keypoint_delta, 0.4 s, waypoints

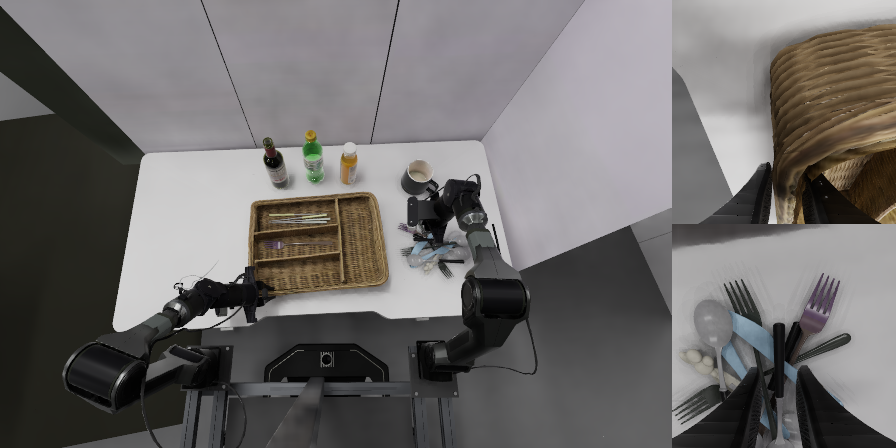R 258 884 318, -11 99 -2, 4 2 100, 19. L -182 944 142, 52 84 16, -9 -13 99, 17. Camera 1012, 1 94 35, 100 -1 0

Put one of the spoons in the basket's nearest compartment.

R500595494498499491499499512 L500500500501501491499499510
